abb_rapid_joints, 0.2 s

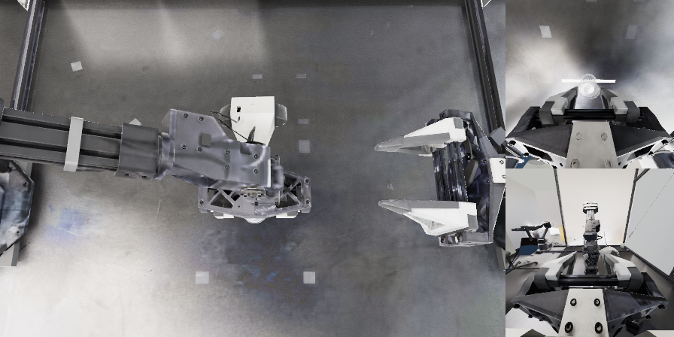R joints -1 -21 80 0 -70 0, 0 -151 236, 0 98 18, 100 0 0, 59. L joints 0 29 -1 1 62 -90, 4 0 43, 0 -1 -100, 0 -100 1, 47. Camera -124 -7 691, 28 2 -96, 1 -100 -1
T_ROB_R: MoveAbsJ [-1.0,-20.8,80.3,0.2,-70.0,-0.4], vmax, fine, tool0;
T_ROB_R: g_MoveTo 58.7;
T_ROB_L: MoveAbsJ [0.0,28.6,-1.2,0.5,62.5,-90.4], vmax, fine, tool0;
T_ROB_L: g_MoveTo 47.4;

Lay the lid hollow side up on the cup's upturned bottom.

T_ROB_R: g_MoveTo 60.0;
T_ROB_L: MoveAbsJ [0.1,28.8,-0.9,0.5,62.4,-90.3], vmax, fine, tool0;
T_ROB_L: g_MoveTo 60.0;
